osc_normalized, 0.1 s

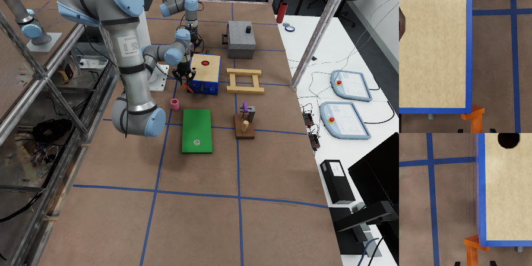R 277 -160 107, 0 -1 -100, 100 -5 0, 36. L 294 178 112, 0 0 -100, -100 5 0, 33. Camera 421 -1147 986, -3 58 -82, 100 6 1

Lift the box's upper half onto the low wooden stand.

[0.035, -0.007, 0.006, 0.000, 0.000, 0.000, 0.10, 0.034, 0.001, 0.007, 0.000, 0.000, 0.000, 0.09]
